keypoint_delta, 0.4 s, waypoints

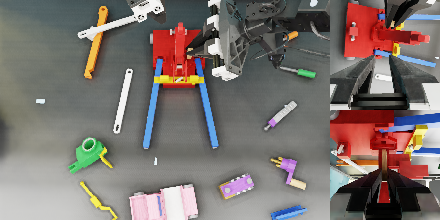R 47 699 322, -71 71 -1, 1 -1 -100, 6. L -14 622 361, 44 86 -28, 14 -37 -92, 18. Camera 780, -1 96 27, 100 1 0

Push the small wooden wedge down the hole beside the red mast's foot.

R501500500500500495500500506 L502500512516488495510496500
